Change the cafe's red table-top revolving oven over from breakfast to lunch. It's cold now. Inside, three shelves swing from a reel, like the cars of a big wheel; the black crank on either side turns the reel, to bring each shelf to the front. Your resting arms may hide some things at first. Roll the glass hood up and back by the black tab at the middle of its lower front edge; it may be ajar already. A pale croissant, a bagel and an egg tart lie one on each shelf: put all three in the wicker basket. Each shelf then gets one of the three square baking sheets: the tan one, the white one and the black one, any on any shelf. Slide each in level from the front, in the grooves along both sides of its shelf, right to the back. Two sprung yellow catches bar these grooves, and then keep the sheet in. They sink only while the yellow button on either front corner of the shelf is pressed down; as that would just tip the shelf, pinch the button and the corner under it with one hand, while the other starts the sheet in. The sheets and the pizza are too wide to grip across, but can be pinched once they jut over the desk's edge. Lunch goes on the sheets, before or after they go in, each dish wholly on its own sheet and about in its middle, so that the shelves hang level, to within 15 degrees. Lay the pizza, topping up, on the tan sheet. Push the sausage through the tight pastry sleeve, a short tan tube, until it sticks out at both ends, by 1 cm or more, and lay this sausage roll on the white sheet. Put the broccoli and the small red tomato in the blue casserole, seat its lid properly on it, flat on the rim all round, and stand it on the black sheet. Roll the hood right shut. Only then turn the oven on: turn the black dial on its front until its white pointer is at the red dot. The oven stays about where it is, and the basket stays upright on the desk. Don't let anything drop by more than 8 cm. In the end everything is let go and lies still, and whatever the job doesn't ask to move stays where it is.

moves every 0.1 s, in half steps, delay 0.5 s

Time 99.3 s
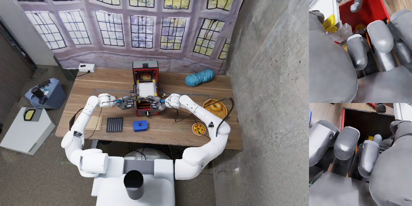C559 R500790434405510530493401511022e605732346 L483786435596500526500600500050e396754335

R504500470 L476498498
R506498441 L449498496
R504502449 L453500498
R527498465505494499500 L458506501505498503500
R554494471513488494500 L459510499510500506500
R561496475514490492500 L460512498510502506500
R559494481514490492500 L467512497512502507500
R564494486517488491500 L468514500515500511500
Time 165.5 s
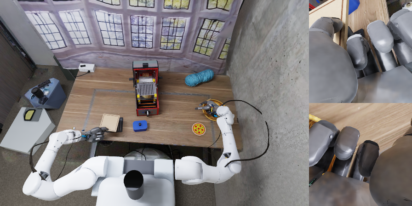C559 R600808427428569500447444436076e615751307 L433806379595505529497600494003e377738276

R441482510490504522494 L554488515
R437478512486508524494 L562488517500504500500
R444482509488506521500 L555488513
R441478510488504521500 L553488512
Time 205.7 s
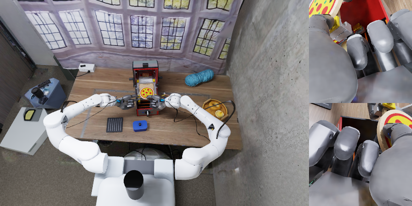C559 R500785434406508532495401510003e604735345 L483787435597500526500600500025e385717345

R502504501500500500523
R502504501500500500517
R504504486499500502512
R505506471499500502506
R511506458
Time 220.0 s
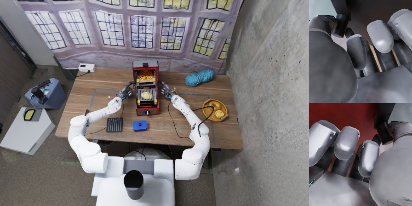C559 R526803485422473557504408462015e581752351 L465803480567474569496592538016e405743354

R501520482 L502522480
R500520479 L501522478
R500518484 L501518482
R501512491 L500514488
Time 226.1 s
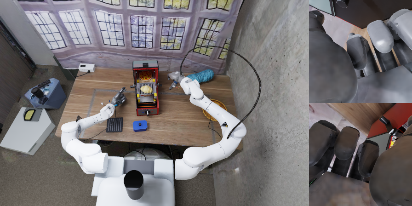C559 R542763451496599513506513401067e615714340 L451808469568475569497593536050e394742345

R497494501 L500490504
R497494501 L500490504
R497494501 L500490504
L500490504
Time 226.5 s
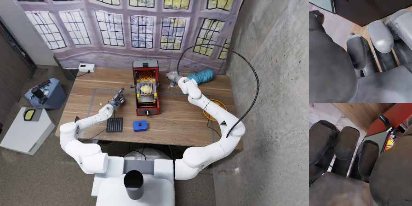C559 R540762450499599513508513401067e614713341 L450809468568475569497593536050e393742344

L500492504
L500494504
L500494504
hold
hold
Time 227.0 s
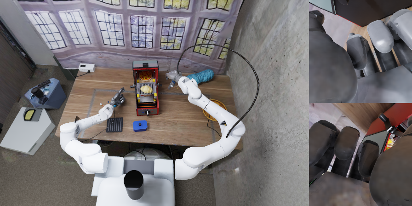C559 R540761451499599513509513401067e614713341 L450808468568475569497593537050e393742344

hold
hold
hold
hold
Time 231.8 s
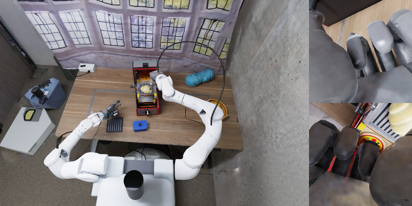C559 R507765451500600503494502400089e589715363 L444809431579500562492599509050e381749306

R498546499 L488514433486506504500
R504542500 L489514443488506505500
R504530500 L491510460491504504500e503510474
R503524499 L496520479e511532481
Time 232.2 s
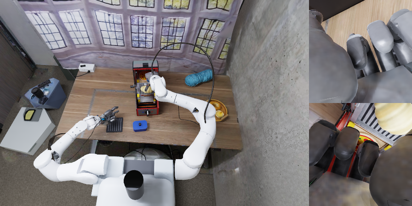C559 R500771451500600501492501400089e582717366 L442810417582510557488599499054e376740300

R503520499 L500522496
R503518499 L498524499
R503516499 L498522499
R502514501 L500518500
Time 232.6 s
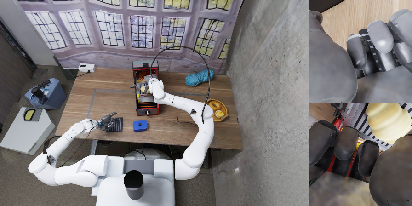C559 R500777451500600500492500400090e580720366 L440812405584518552485598491054e376738295

R502514501 L500516500e508520498
R502514501 L500514500500500500500e508520498
R503512499 L500514500
R501512498 L499512502
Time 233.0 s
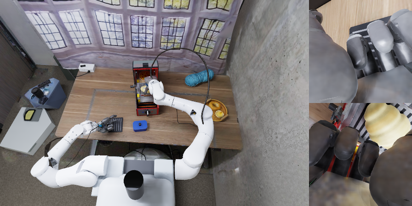C559 R500780451500600501492501400090e580722366 L440817404584517552485598491054e377743292

R501508498499502502460 L500508500
R500506500499502502460
R502504501500500500460
R502504501500500500460
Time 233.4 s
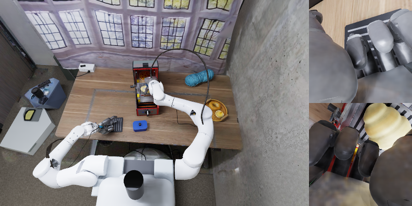C559 R500782451500600500492500400090e580723365 L440820404584518552485598491054e378745292

R502504501500500500460
R504504500498500499460
R503504499
hold
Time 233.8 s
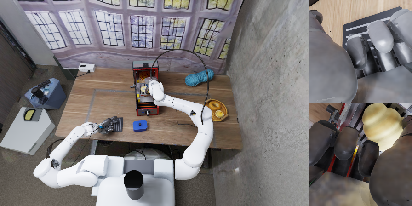C559 R500782451500600500491500400052e580723365 L440821404584518552485598491054e378745292

hold
hold
hold
L500506500
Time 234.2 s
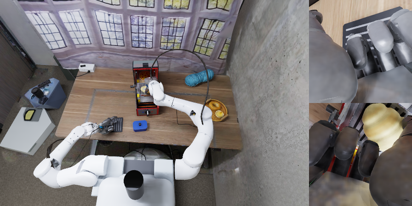C559 R500782451500600500491500400052e580723365 L440821404584518552485598491054e378746292

L500512500
L500512500
L500512500
L500514500
L501512498
L500500500
L500500500500500500500
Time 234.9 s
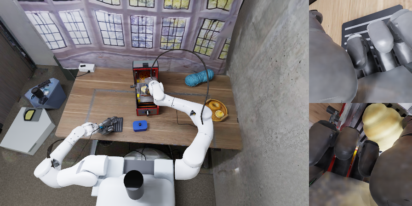C559 R500783451500600500491500400052e580723365 L440822404584518552485598491054e379746292

hold
hold
L499508497
L499514497
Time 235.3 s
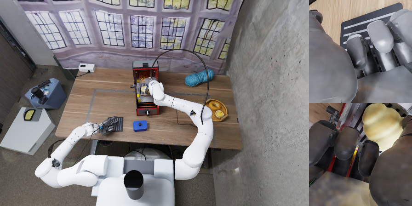C559 R500783451500600500491500400052e580723365 L440823405584517552486599492054e379747293

L501514487
L499512474
L499512453
L498514439
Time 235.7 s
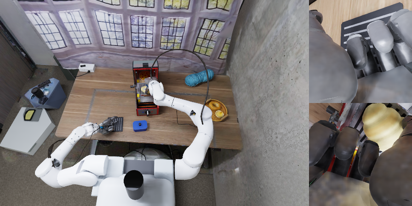C559 R500783451500600500491500400052e580723365 L440823405584516552486599492054e379747292

L500514428
L499514426
L500514424
L498514423
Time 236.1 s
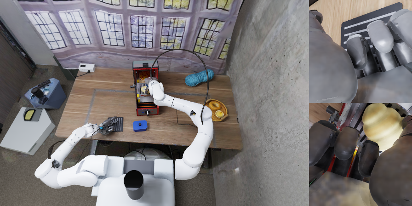C559 R500783451500600500491500400052e580723365 L440823403584515553486599494054e379746289

L499514446
L500514452
L499512449
L499512449
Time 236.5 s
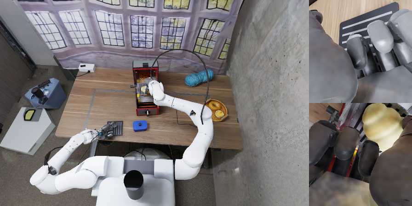C559 R500783451500600500491500400052e580723365 L440823392584515553486599494054e378743281

L500514456
L500514461
L499512465
L500512468
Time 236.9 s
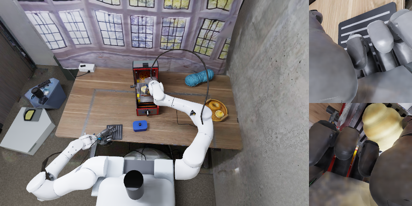C559 R500783451500600500491500400052e580723365 L440823384584515553486599494054e379741273

L499514474
L501512475
L500512472
L499512469
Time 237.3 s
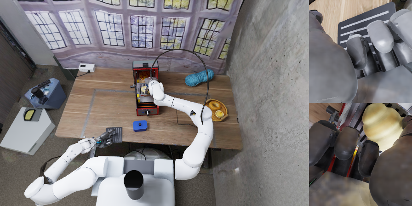C559 R500783451500600500491500400052e580723365 L440823379584515553486599494054e380740268

L500512477
L501512482
L499512486
L499512486
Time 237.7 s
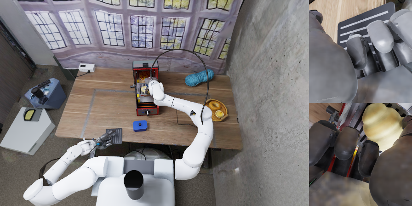C559 R500783451500600500491500400052e580723365 L440823376584515553486599494054e380739266

L499512486
L501512487
L500512488
L500512488
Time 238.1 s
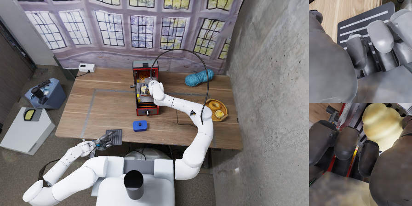C559 R500783451500600500491500400052e580723365 L440823375584515553486599494054e380738264

L501512487
L501484487
L500454488
L500460496
L497482501
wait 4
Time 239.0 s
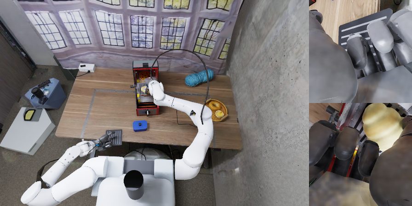C559 R500783451500600500491500400052e580723365 L440818373584516552486599492054e380736263

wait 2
R502470501
R502440501
R501416505503502502490
R500436507
R527454506
R551462504
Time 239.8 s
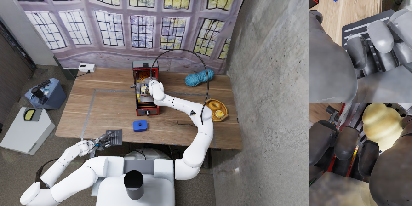C559 R500782451500600498491498400052e580722366 L440817373584517552486599492054e380735262

R564454509503504499490
R566466510
R569482508
R577494507500504500490
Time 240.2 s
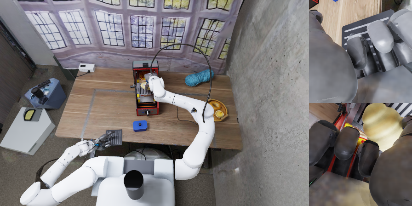C559 R501770451500600499491499400052e583716366 L440817373584517552486599492054e380735262

R554496506
R552502502
R560504500
R580506502500504500490
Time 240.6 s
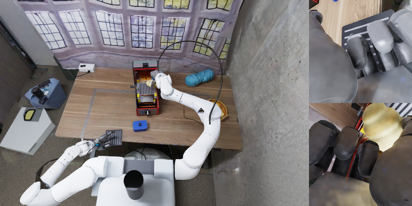C559 R515764452500600500490500401052e591713362 L440817373584517552486599492054e380735262

R555504501
R550510497
R557516494499502502490
R576522493
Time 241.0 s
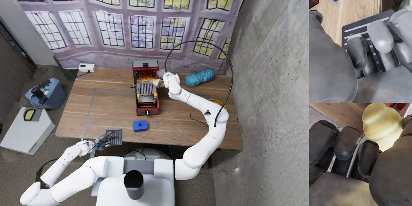C559 R527764453500600500489500401052e598713357 L440817373584517552486599492054e380735262

R553516496
R549520491
R555524488500502500490
R571532485
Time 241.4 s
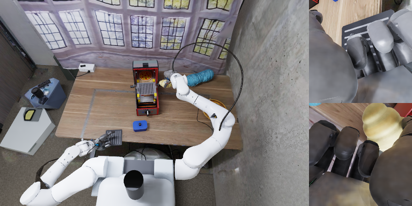C559 R538766453500600500487500401052e605713351 L440817373584517552486599492054e380735262

R548524489
R546524488500502500490
R554526487
R569534484500504500490
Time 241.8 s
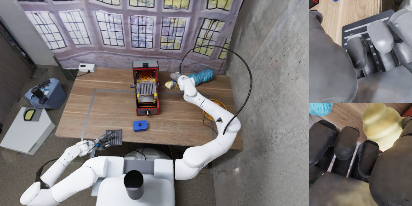C559 R550769451500600500486500401052e611714345 L440817373584517552486599492054e380735262

R551526488e516514468
R551526488
R558528487500502500490
R575534486
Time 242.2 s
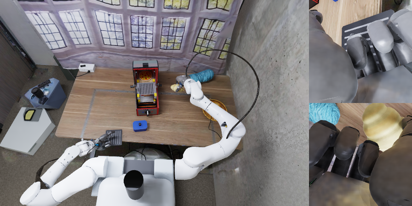C559 R560774449500600500485500401052e616715338 L440817373584517552486599492054e380735262

R553524489
R550524490500504500490
R558530487
R574538483
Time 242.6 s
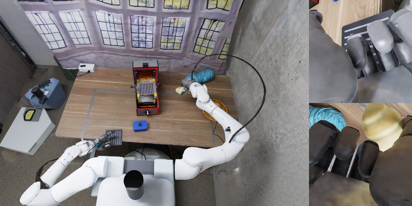C559 R571779447500600500484500401051e619716331 L440817373584517552486599492054e380735262

R555528485
R551526488498504499490
R558528487
R574536483498506499490
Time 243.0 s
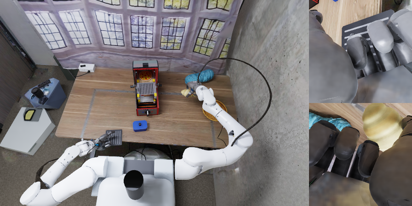C559 R581784445499600501482501402051e622716326 L440817373584517552486599492054e380735262

R556528486
R549528487 L499502486
R556530486 L495502472499502497500
R574536483500504500490 L496504463
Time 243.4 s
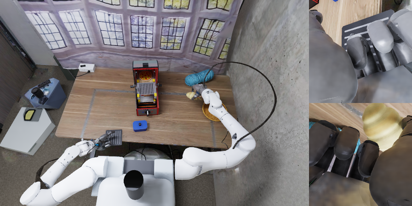C559 R592789442500600501481501402051e623716321 L440817373584517552486599492054e380735262

R556526486 L494504474
R552526486 L497504473
R556530486500502500490 L497502468499502497500
R574536480 L499502462
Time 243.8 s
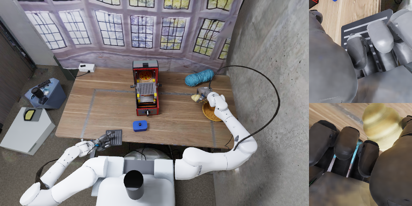C559 R602794440500600500480500402051e624716318 L440817370584516551486599492054e380735260

R556528484 L497502473499500497500
R551530488498504499490e499518495 L499510478498500496500
R554538487e498524499 L497518477
R563546483 L496524475498502496500
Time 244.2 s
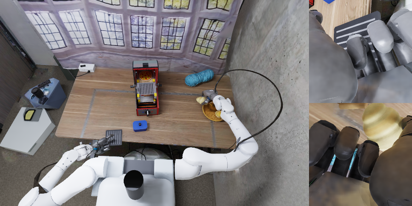C559 R613799438499600501479501402051e625716316 L439818364585515551487599492054e382733256

R546534488498504499490 L499516481
R532540493 L495522476499500497495
R524556495 L497528466499502495495
R517548491 L497524473
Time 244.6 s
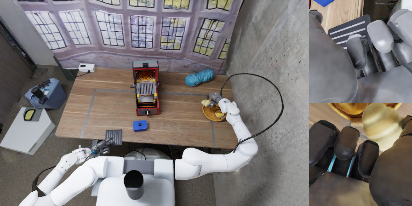C559 R624805435499600501477501403051e625718316 L438820360585514550488599492054e383731252

R509544492 L499530490497500498493
R503542499 L502536501499500497493
R502548497 L502536504
R501532494 L501522503
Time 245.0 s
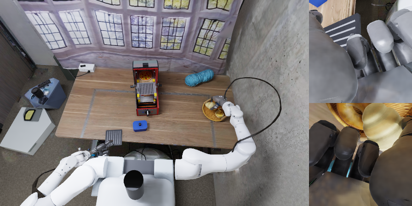C559 R632813434500600501476501403051e624722317 L438823355587512548491599491052e384731251

R502522497 L501518503501502498493
R503522499 L502518504501502498493
R502526497 L501518503
R502522497 L501514503
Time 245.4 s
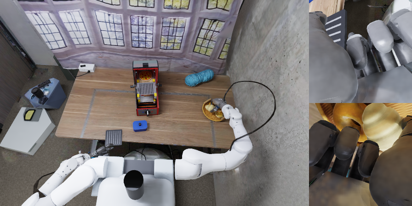C559 R633822434500600500475500403051e622726320 L438830353587511548493599490044e384733252

R502520497 L501514503
R502520497 L501514503499500497500
R503520495 L501514503
R505518496e495518497 L500512504
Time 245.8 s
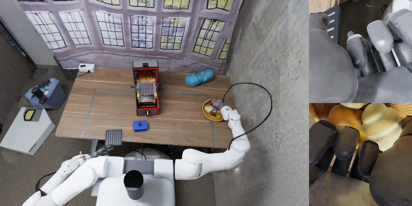C559 R632825434500600500475500403051e621728321 L438833353587511547493599490037e384735253

R504512498500500500525e498514496 L501506503
R503504499500502500525
R503500499501500498518
hold
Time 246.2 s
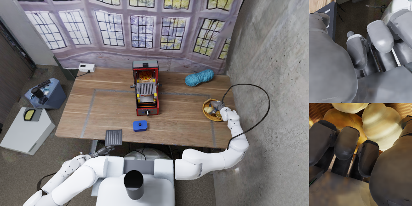C559 R632828434500600500475500403051e620730322 L438836353587510547494599490037e384737254

hold
R502502497
hold
hold
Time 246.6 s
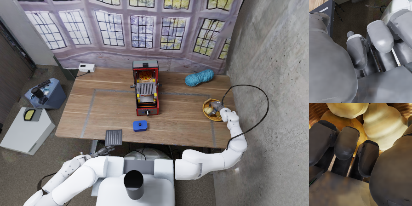C559 R633830433500600500475500403068e620732322 L438837353587510547494599490037e384738255

hold
hold
hold
L500500512
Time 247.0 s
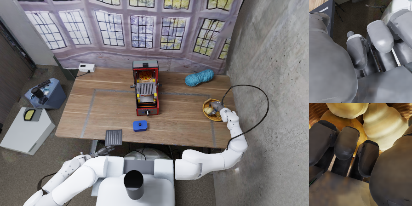C559 R633830433500600500475500403069e620732322 L438837354588510547495599490037e384738255

L499500522
L498500524
L499500513
L499502509
L498502511
L499500513
L498500515
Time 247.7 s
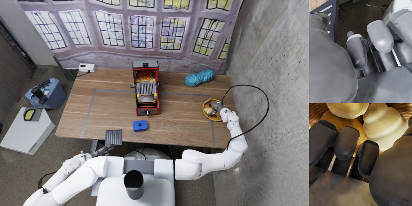C559 R633830433500600500476500403069e620732322 L438837357587510548495599490037e384739257

L499500513
L500502507500500500465
L502502501500500500465
L501502498
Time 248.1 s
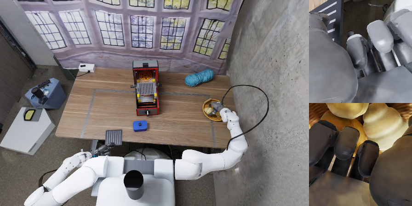C559 R633830433500600500476500403069e620732322 L438837359587510548494599490037e383740259

hold
hold
hold
hold
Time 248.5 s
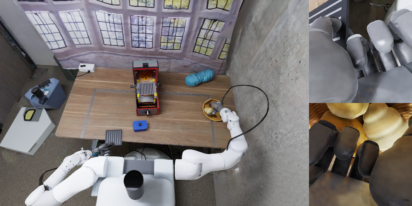C559 R633830433500600500476501403069e620732322 L438837361588510547494599490003e383741260

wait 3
R500470500 L500492500
R500440500 L499484502
R501420505 L500478500
R500442507 L501486498
R488446509499502509500 L501484498
R474440508496506514500 L501478498498502499500
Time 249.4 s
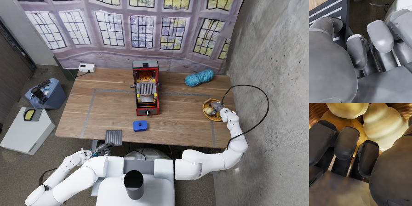C559 R633829432500600500476500403069e621730321 L438837361587510548494599490003e383740260

R472430516498506515500 L501474498
R457446522498508524500 L501458503501504498500
R443464523495510532500 L502442504501506498500
R435476525492512537500 L506438510501506498500
